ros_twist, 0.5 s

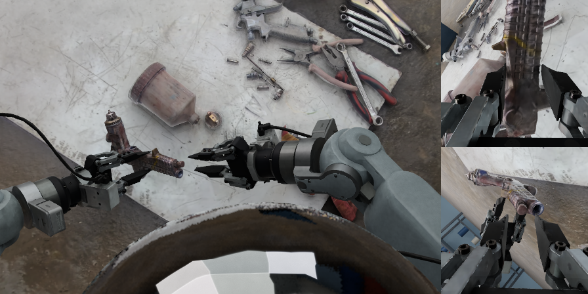R 313 5 185, 26 77 -58, -75 -22 -62, 25. L 345 98 124, 25 -83 -50, -81 11 -58, 33. Camera 114 3 1249, 20 -4 -98, -20 -98 0

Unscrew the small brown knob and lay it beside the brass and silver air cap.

right_twist: {linear: {x: 0.006, y: 0.028, z: -0.018}, angular: {x: -0.03, y: 0.01, z: -0.03}}
right_gripper: {position: 0.025}
left_twist: {linear: {x: 0.000, y: 0.000, z: 0.000}, angular: {x: 0.00, y: 0.00, z: 0.00}}
left_gripper: {position: 0.000}
